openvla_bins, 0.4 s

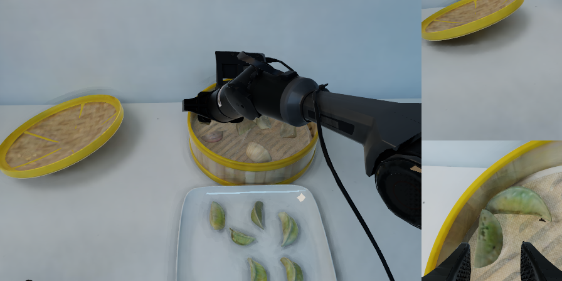R 4 -58 691, -24 5 97, 97 0 24, 35. L -267 172 403, 4 -41 91, 100 7 -1, 99. Camera 533, -4 -69 -72

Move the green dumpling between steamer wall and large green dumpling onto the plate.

127 128 141 128 129 130 88 128 128 128 128 128 128 255
